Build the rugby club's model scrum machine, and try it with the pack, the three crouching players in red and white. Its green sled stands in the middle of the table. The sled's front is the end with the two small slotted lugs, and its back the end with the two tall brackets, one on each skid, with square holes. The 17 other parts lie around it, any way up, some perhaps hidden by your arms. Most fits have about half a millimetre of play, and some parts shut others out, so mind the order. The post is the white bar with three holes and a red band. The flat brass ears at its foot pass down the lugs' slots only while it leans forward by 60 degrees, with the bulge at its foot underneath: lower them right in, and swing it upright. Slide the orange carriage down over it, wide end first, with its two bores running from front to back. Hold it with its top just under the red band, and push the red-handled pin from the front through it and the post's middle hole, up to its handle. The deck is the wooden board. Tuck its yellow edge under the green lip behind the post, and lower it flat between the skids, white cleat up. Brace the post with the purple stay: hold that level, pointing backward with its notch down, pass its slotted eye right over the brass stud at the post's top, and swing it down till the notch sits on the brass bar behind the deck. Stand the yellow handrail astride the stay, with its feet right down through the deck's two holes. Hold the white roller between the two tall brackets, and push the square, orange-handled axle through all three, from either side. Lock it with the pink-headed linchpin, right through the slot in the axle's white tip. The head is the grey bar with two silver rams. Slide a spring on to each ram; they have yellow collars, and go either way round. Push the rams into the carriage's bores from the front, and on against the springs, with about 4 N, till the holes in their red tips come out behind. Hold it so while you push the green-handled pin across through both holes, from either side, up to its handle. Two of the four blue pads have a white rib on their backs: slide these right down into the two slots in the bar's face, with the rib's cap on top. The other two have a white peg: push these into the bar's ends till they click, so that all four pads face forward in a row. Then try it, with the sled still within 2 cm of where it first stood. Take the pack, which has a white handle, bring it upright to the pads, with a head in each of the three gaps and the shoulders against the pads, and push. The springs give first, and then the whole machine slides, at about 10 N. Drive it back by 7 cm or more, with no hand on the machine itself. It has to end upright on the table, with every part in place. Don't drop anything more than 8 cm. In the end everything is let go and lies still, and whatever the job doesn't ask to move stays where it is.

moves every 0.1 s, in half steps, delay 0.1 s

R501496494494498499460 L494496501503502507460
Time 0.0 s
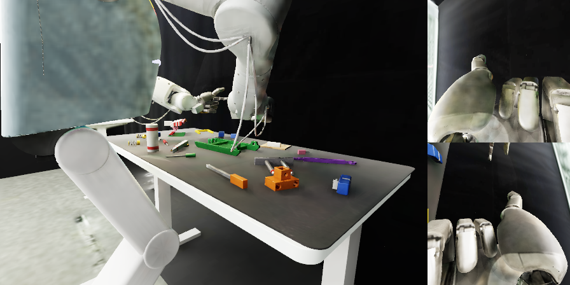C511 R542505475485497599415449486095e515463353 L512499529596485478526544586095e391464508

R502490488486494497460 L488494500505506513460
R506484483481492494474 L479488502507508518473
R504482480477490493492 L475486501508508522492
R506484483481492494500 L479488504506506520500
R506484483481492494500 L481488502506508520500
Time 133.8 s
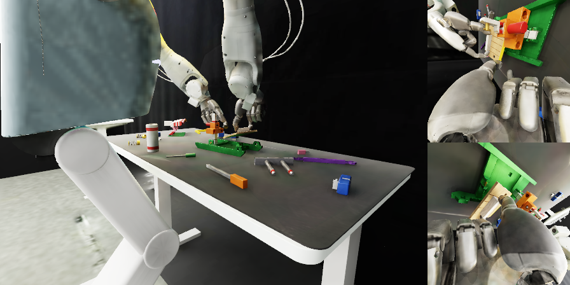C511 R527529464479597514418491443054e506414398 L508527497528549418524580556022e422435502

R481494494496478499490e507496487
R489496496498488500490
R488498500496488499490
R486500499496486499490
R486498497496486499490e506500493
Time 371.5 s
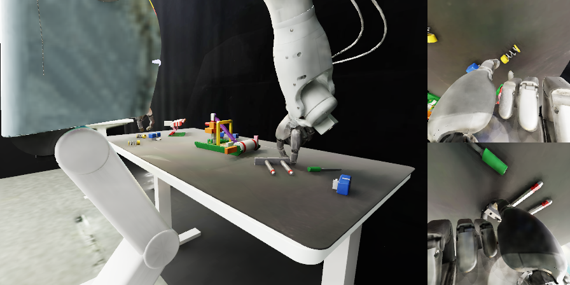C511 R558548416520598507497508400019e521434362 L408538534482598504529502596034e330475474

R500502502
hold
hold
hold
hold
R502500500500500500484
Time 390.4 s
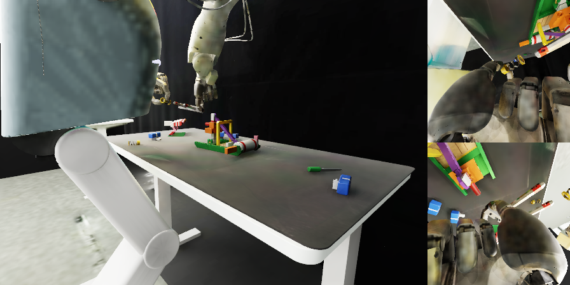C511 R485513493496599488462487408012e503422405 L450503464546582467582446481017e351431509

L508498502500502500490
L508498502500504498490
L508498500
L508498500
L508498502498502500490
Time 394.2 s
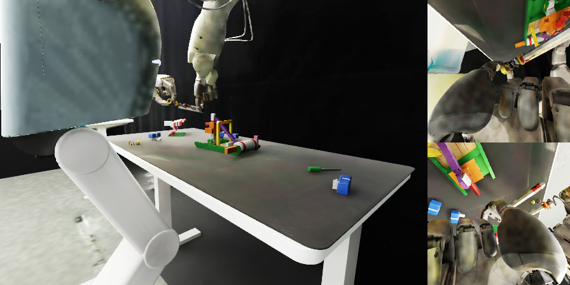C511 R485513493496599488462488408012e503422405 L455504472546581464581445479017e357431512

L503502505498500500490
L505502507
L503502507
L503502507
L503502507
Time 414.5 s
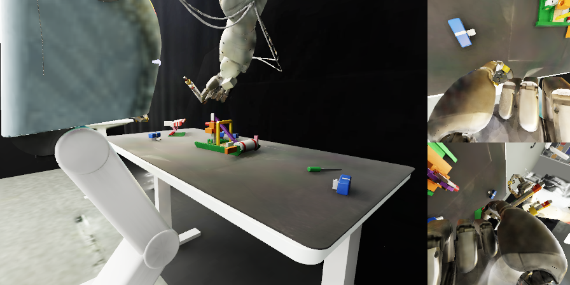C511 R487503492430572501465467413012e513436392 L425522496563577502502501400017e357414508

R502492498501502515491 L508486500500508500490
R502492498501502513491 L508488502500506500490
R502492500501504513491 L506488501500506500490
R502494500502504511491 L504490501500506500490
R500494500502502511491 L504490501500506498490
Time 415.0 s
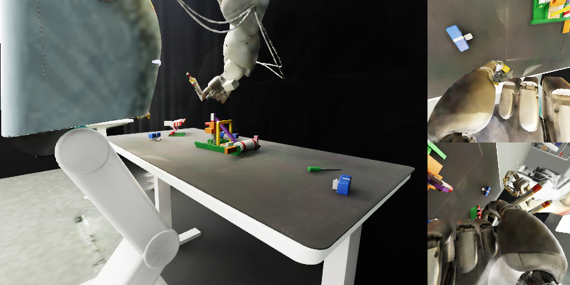C511 R487501492422563504467463413012e514439391 L427518496563577498496501400017e359412508

R502494500500502508491 L504492501
R502496498 L504494501500504500490e512490500
R502498498501500504491 L504494501e514490501
R500498500 L504494501502504500490
R500496500501502504491 L504494501500504500490
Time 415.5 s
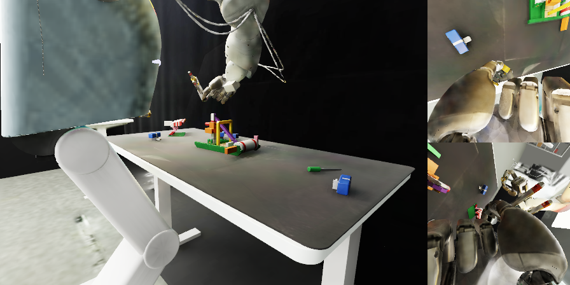C511 R488501492419559504468462413012e514440391 L428516496564577496492502400017e360411508

R500496500 L504494501500504500490
R502498500501502504491 L502494498500504500490
L502492498
R502496500501500504491 L504492501500504500490
R502496500501500506491 L504492501500506500490
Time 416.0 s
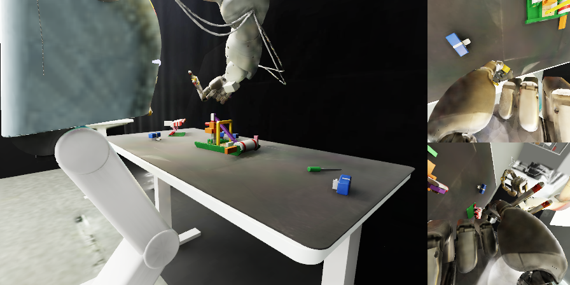C511 R488500492417556505468462413012e514441390 L429514496564577493488501401017e361410508

R500496500 L504494501
R500496500499502504491 L502496500
L500498500
hold
hold
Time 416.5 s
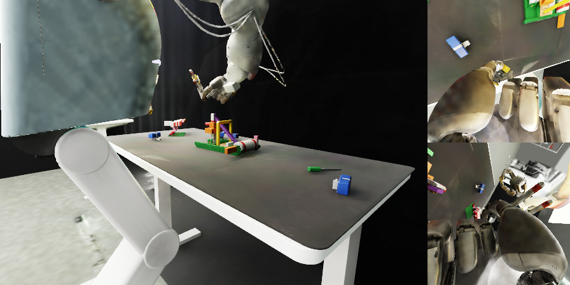C511 R488499492416554506469461414012e514442390 L430514496563577493486502401017e361410508

hold
L502500500502504498490e502500500
L508504502509508494490e504500501
L515510505519514488490e504500501
L523512507528522481490e505502503
L533508507534528474490e505502503
L546502505538530467490e507502504
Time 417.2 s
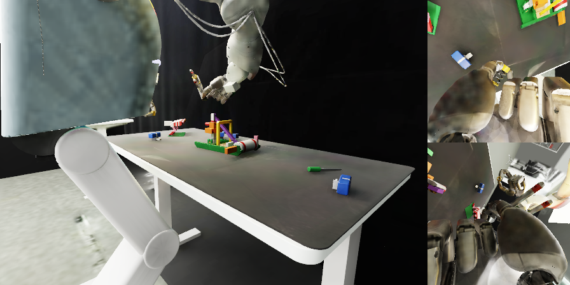C511 R488499492416554506469461414012e514442390 L435515497573568496473524407017e362410508

L557494500539534461490e507502504
L566482489540538455490e509502504
L572468476537538449490e508502502
L575452463534540444490e507502504
L573440446529540441490e509502504
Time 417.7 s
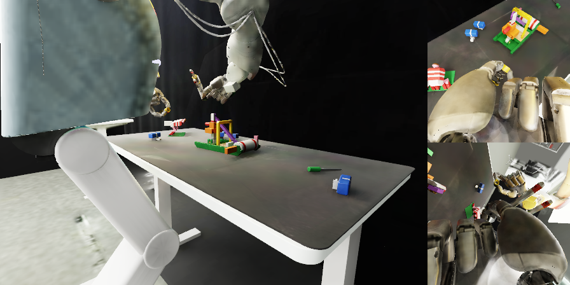C511 R488499492416554506469461414012e514442390 L451509493592537488466564432017e364410509

L565430434522538441490e509502504
L552424425518538442490e507502504
L539420420512536443490e507502504
L525422421506532450490e508502502
L514428425503528456490e506502501
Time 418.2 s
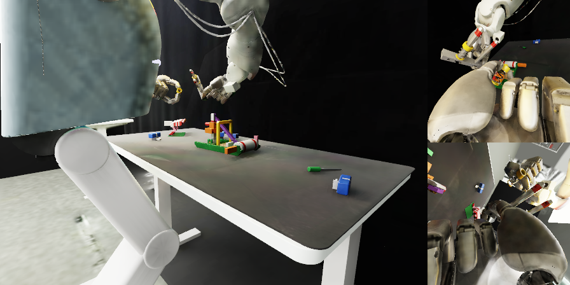C511 R488499492416554506469461414012e514442390 L464489474590489458489588454017e366411510

L505440438501524464490e506502501
L497458454499518475490e504502501
L497474473499510485490e502500500
L498490489501504494490e502500500
L499498496
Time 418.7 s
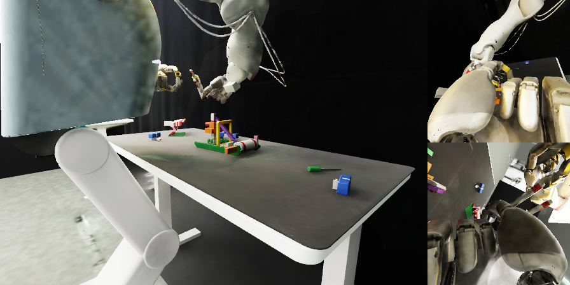C511 R488499492416554506469461414012e514442390 L464478462578469445503589454017e367411510

hold
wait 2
L503500496500502498490e504504503
L508500493501504494490e507512506
L512498492500504488490e512522509
L519498490500506482490e518532514
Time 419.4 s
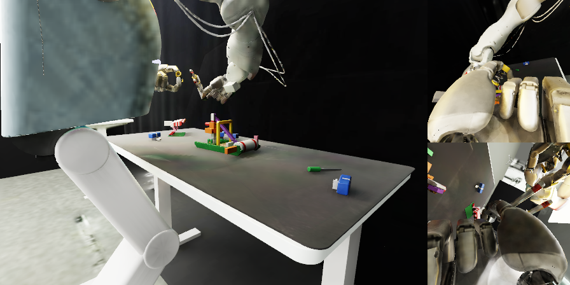C511 R488499492416554506469461414012e514442390 L466477460575466443507589455017e369414511

L521498486501506478490e519544514
L522498484499506473490e519552514
L523496486498504471490e518560514
L520494490496502471490e512564511
L518496493494500470490e507568508
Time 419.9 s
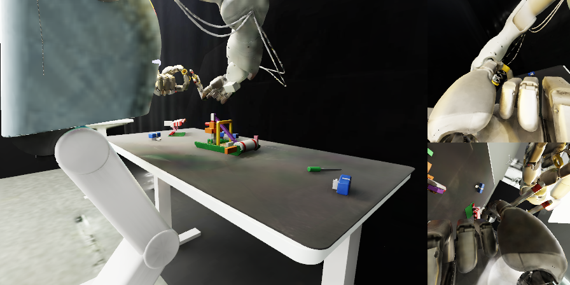C511 R488499492416554506469461414012e514442390 L472476457560448440527584454017e373428514

L515496499494498470490e504568503
L509496506494496472490e498562500
L504500511493494476490e495556497
L501502513494492478490e491550494
L500502512495492483490e491542494
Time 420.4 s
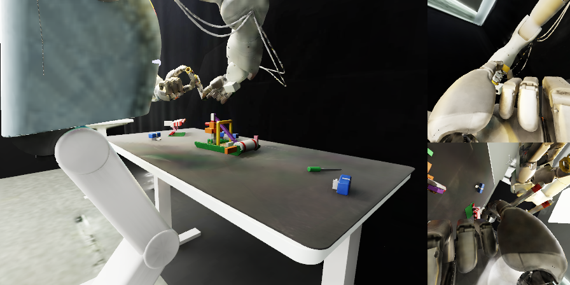C511 R488499492416554506469461414012e514442390 L474475458547431446550572451017e373442515

L498504512496494489490e491530494
L498504508499498494490e495516497
Le498506500
hold
hold
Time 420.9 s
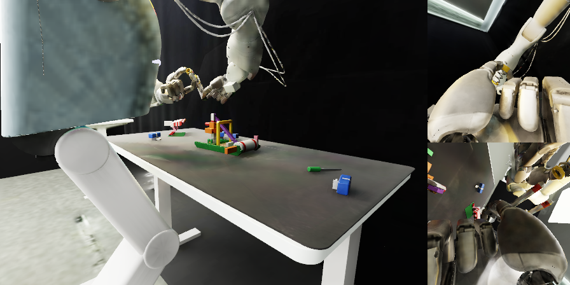C511 R488499492416554506469461414012e514442390 L474476460545427448555568452017e372448514

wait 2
L500500502500498500490
L501502506
L500502508498498500490
L501502506
L502502509498496500490
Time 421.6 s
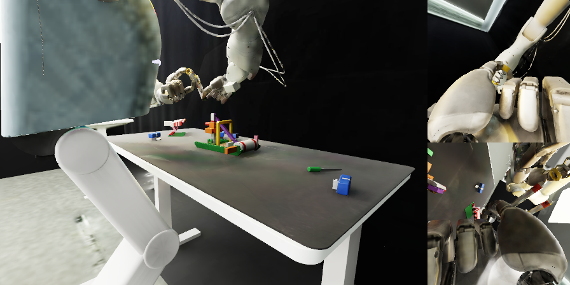C511 R488499492416554506469461414012e514442390 L474477461545427448555568452017e372448514

L503502507
hold
hold
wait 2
L501500504
L501502506
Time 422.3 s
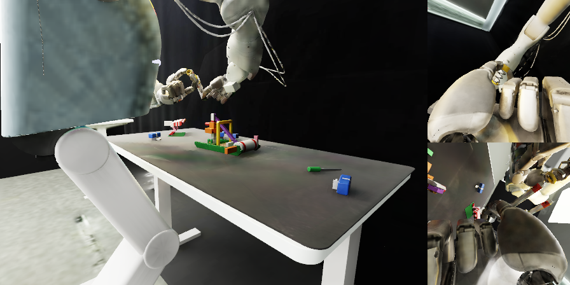C511 R488499492416554506469461414012e514442390 L474477462546427450556568452017e372448514

L501504506
L503504507
L503504507
L501504506
L501504506
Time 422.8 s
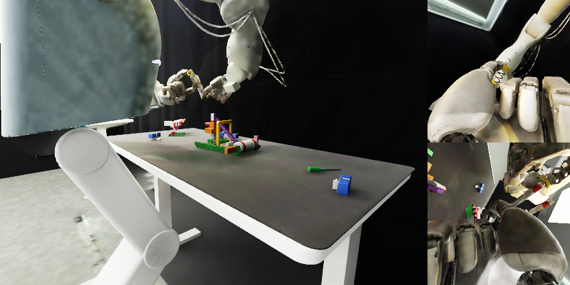C511 R488499492416554506469461414012e514442390 L475478464546427450556568452017e372448514

L502502502
L502502502
L503504507
L503504507
L503504507
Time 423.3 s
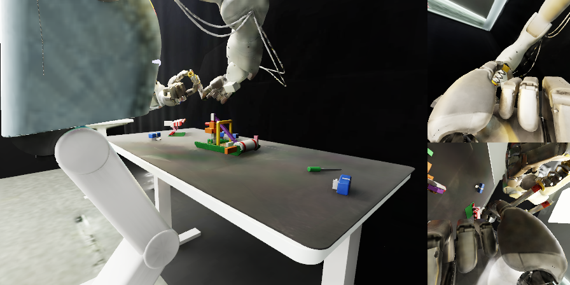C511 R488499492416554506469461414012e514442390 L475479466546427450556568452017e372449514

L503504507
L501502506
L501502506
L503504507
L503504505
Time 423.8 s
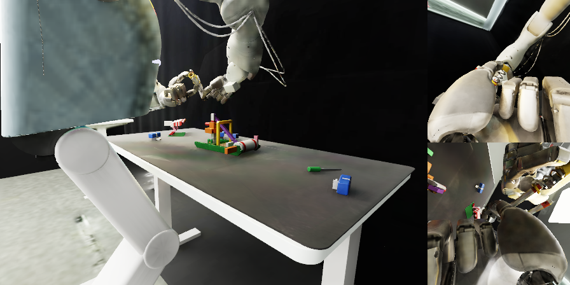C511 R488499492416554506469461414012e514442390 L476479467546427450556568452017e373449514

L501502504
L501502506
L500504508
L502504509
L505504507
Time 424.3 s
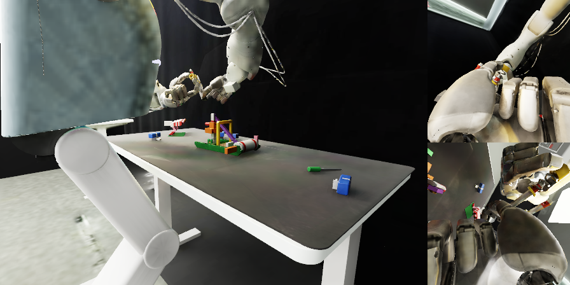C511 R488499492416554506469461414012e514442390 L476480469546427450556568452017e373449514

L503504507
L501502504
L501502504
L503504507
L503504507
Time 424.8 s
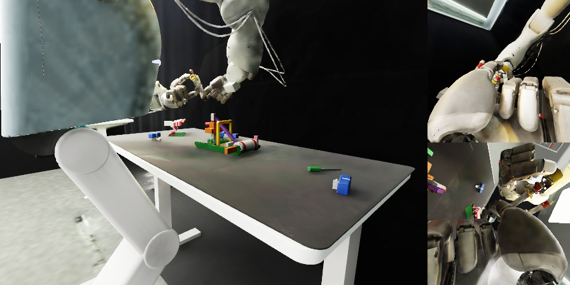C511 R488499492416554506469461414012e514442390 L476481471546427450556568452017e374449514

L503504507
L503504507
L503504507
L500504508500498502490
L499502506
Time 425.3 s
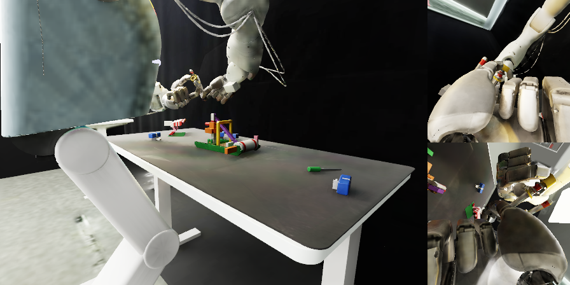C511 R488499492416554506469461414012e514442390 L477482472546427450556568452017e375449514

L501502506
L500500500
L500500500
hold
hold
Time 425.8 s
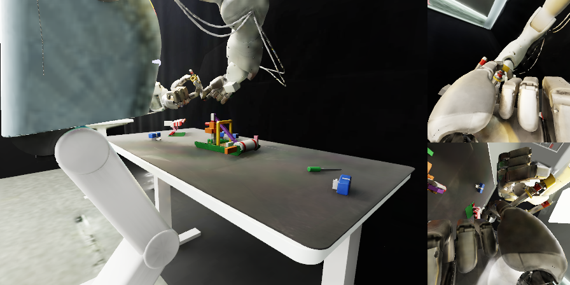C511 R488499492416554506469461414012e514442390 L477482472546427450556568452017e374449514

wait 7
L502502502
hold
L502502502
L500500502
L499502504
L501504506
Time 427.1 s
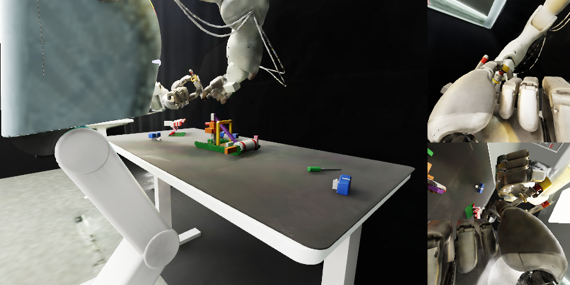C511 R488499492416554506469461414012e514442390 L477482473547427450556568453017e374449514

L503504505
L503504505
L504502503
L503502505
L501504506502498500490
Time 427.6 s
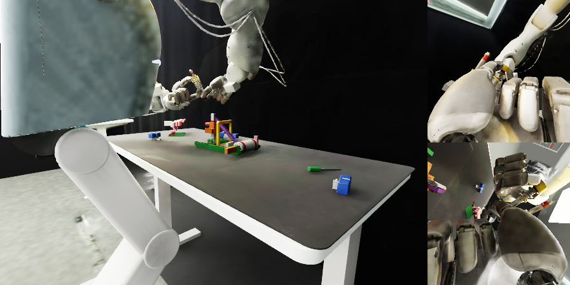C511 R488499492416554506468461414012e514442390 L478483475546427450556568453017e375450514

L500504508
L501504506502498500490
L501504504
L501504506
L501504504
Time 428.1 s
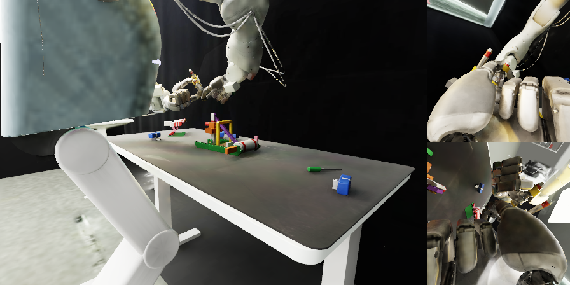C511 R488499492416554506469461414012e514442390 L478484477548428450557569455017e375450514

L503504505498504500490
L505504505
L504502501
hold
hold
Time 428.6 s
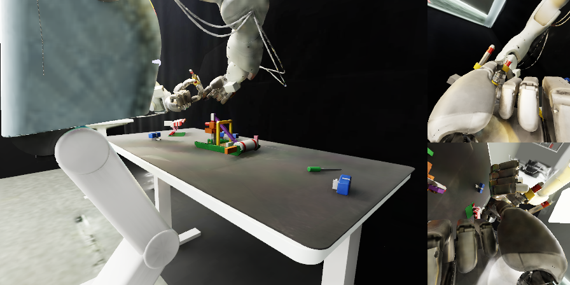C511 R488499492416554506469461414012e514442390 L479485478547427450556568454017e376450514

L500500500
hold
hold
hold
L500498500500500500517
L498498502500500500517
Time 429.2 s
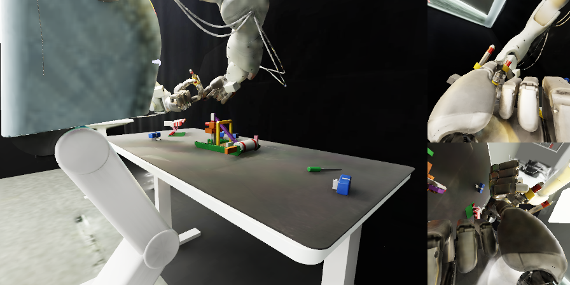C511 R488499492416554506469461414012e514442390 L479485478547427450556568453017e376450514

L497502504500500500514
L497504505
L495506505
L495508505
L495508505
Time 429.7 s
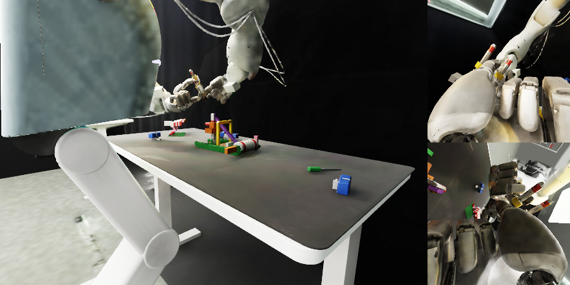C511 R488499492416554506469461414011e514442390 L478486479547427450556568453028e376450514

L495506505
L495506505
L495506503
L495506503
L495506505
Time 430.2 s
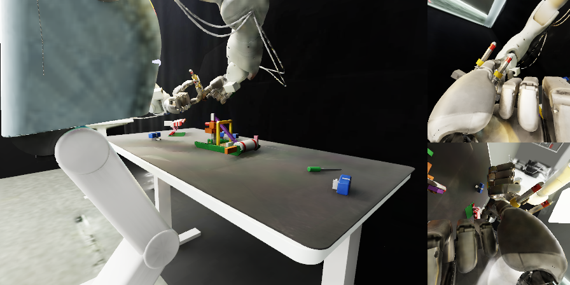C511 R488499492416554506469461414012e514442390 L477487480547427450556568453028e376451513

L497504504
L497504504e491510496
L495506505e489512496
L495508505
L495506503
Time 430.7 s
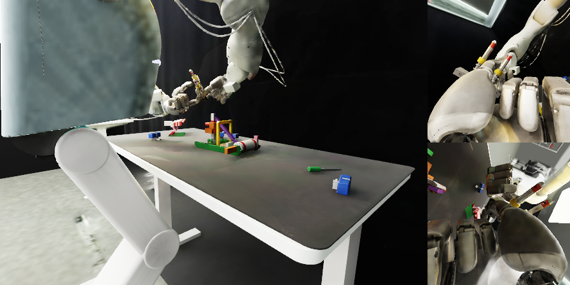C511 R488499492416554506469461414012e514442390 L476489481547427450556568453028e375453513

L495506505
L497504504
hold
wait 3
R499504496503496496492 L492510507500500500506
R497506493504494493492 L487518514502500500506
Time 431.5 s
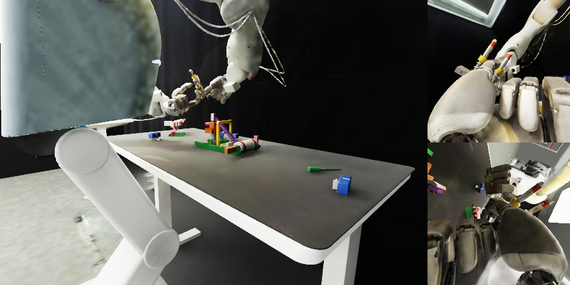C511 R488500492416554506469461413012e514442390 L475490482547427450556568453029e375453513

R497504493504494493492 L487520514
R499502496503496495492 L490514510
R502504492504494493492 L488512510503500507500
R505506487504492491492 L483514513506500509500
R507506487504492491492 L480514516508498510500
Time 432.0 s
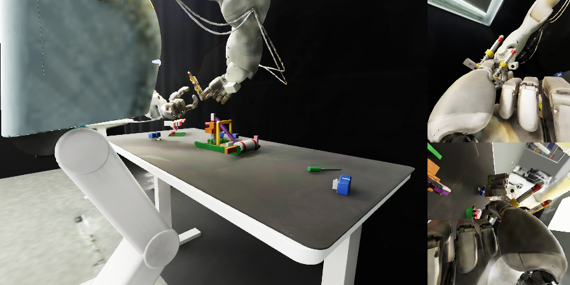C511 R488501490420560503472466410012e514440390 L472494485549430448554571455033e373453513

R507504487504492491492 L479514514508500510500
R505504487504490491492 L480512516508500510500
R507506487504490489492 L480510516508500510500e472494496
R507504487504492489492 L480510516508500510500e470494496
R507504485504492491492 L478512518508500510500
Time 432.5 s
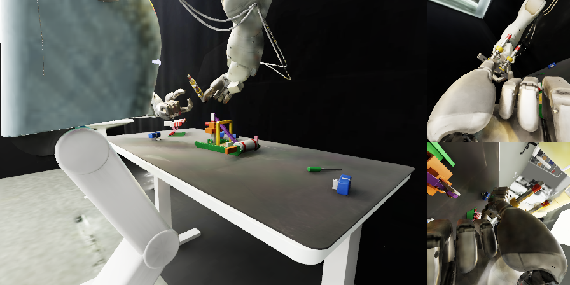C511 R489502486426567499476472407012e515439388 L467497489555439443547579460033e367450512

R509504486506490491492 L480510518508500510500
R509504488506492491492 L482508517508500510500
R507504487504492491492 L483508515508500510500
R507504487504490489492e504506489 L480510516508500512500
R509504488504490489491e505506487 L480510518508500512500
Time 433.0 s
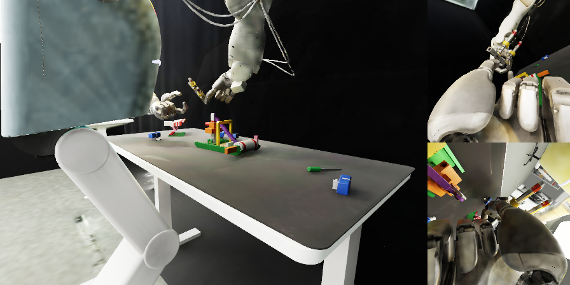C511 R491504482434575496482479404012e516437386 L461500494561450438538587467033e361447512

R509506486504492491491 L480508518508500510500
R507504487504492491491 L481508514508500510500
R507504487504492491491 L481510514508500510500
R507504487504492489491 L480510516508500510500
R507506485504492489491 L480510516508500510500
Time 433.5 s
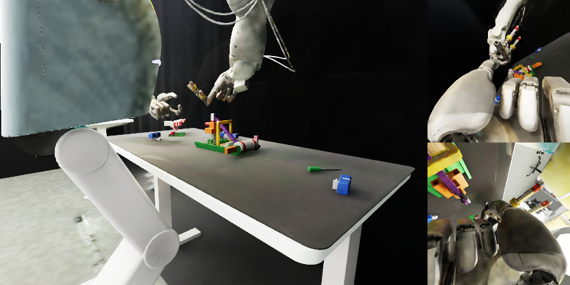C511 R493505479440580494488483402012e517436384 L456502497565460435530591473033e356444511

R507506485504490491491 L480510516508500510500
R507504487504492491491 L481508514508500510500
R500508488507488487491e505502487 L480510506511500515500
R495512487508484483491e504502489 L478512496515500517500
R492510488507486485491 L481510494513500515500
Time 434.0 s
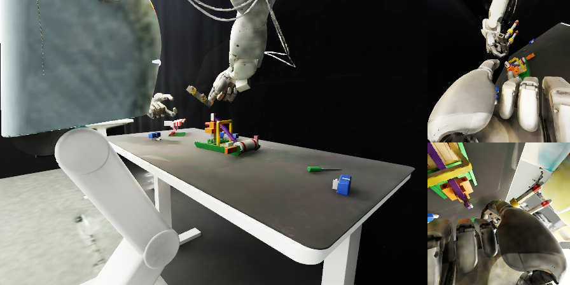C511 R493507475452587492498489401012e517435382 L451505499568476431517597483033e350441509

R492504498507490487491 L492504488510498512500
R489502506504492489491 L503500478508498512500
R484500509504490489491 L505498475508500512500
R484500509504490489491 L505498475510502510500
R488500508504492491491 L504498478509500508500
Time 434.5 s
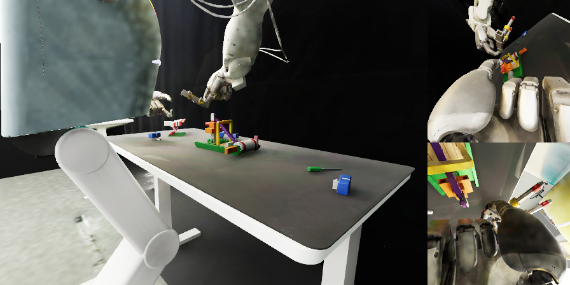C511 R491508476462592492505494400012e517433383 L451506494571488430507599491033e346439507

R485500511504490489491 L510500482503500505500
R483500515507488485491 L514502481501500504500
R480498516508486483491 L517502477503500505500
R488500510504492489491 L511502486
R485500511504490489491 L503500495
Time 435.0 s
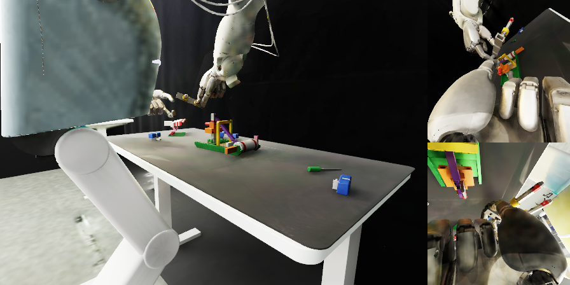C511 R486508479474596494515498401012e516431387 L454506488571495430502600494033e347439507

R483500515507488485491
R480498516507488485491
R488498510504492491491
R488498508504492491491
R488500510504490489491
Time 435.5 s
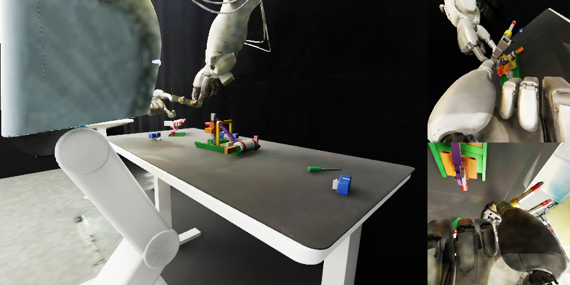C511 R483508482485599497523500403012e514429390 L454506488571495430502600494033e347439507

R485500511504490489491
R488500510504492491491
R490500510504492493491 Le507492504
R495500505503496495491 Le507492504
R493500503503496495491 L504494501
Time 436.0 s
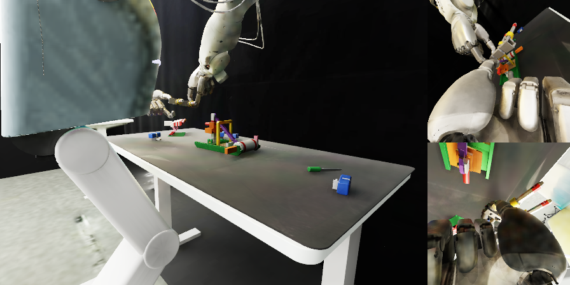C511 R479508484494600500531502405012e512427394 L454507488571495430502600495033e347439507

R493500505501494494491
R492500507501494494491
R493500505504494493491
R493500505503496495491
R493500505503496495491
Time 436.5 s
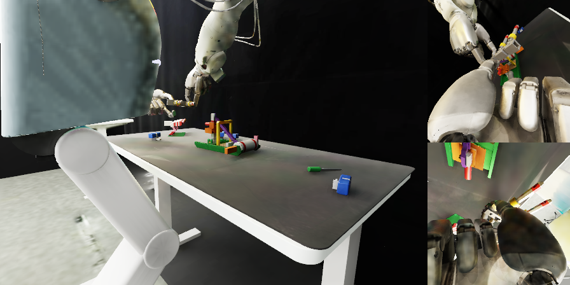C511 R478508485499600501535502406012e511426395 L454506488571495430502600495033e348438508

R495500505503496495491e492488511
R493500505501496494491e492488511
R493500505501496494491
R495500503
R496500501503496496491
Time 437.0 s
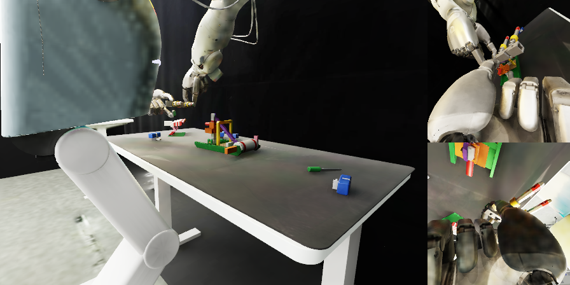C511 R476508487503600503538502408012e510424397 L454506488571495430502600495033e348438508

R496502501503496495491
R493502503501496494491
R493502503501494494491
R494502501503496496491
R496502499
